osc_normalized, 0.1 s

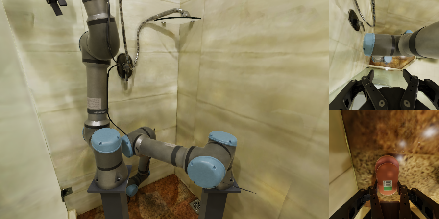R 205 387 31, -19 25 -95, -79 -62 0, 53. L 41 357 1245, 6 -28 -96, -74 -66 15, 87. Camera -564 5 1112, 94 -1 -35, 0 -100 1

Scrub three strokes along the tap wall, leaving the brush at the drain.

[-0.018, 0.033, 0.001, 0.005, 0.003, 0.000, 0.71, 0.000, 0.000, 0.000, 0.000, 0.000, 0.000, -1.00]
